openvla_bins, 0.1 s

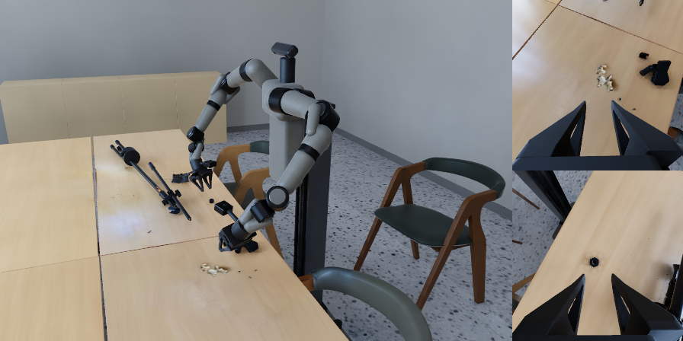R -225 78 2017, 35 94 -2, -67 24 -70, 42. L -91 233 1391, -48 58 66, 66 -25 70, 40. Base. Camera 832, 0 -94 -34

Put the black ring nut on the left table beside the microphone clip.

127 128 131 127 128 128 118 128 128 128 128 128 128 117 128 128 128
